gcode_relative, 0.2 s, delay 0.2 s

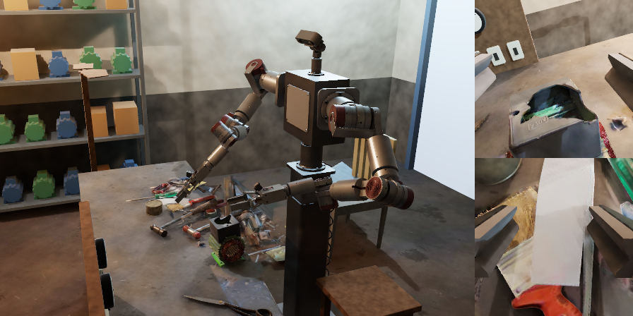R 547 -105 27, 69 -10 -72, -28 -95 -14, 56. L 479 379 202, 97 -15 -17, -19 -96 -21, 82. Camera 943 1736 899, -32 -88 -34, -94 35 0

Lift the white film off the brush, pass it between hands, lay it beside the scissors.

T1 G91 G1 X0.1 Y0.4 Z-1.6 A0.1 B0.2 C0.2 S50.7
T2 G91 G1 X1.4 Y-3.0 Z0.7 A3.3 B6.3 C-3.0 S82.5
